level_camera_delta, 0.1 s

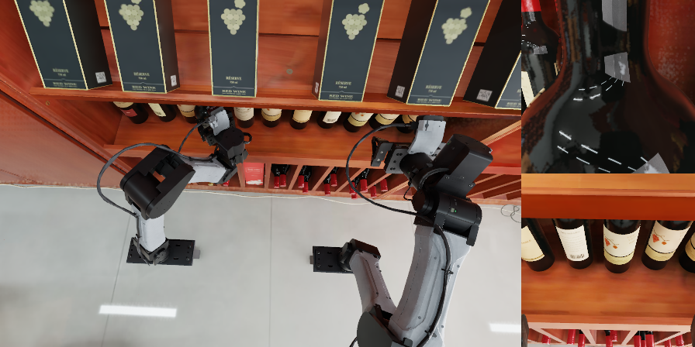R 337 533 272, 1 55 84, 100 1 -2, 98. L -165 677 442, -59 1 81, 81 0 59, 71. Camera 837, 1 94 33, 100 -1 0

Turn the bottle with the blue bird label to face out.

R500500500 L504500490500496500478
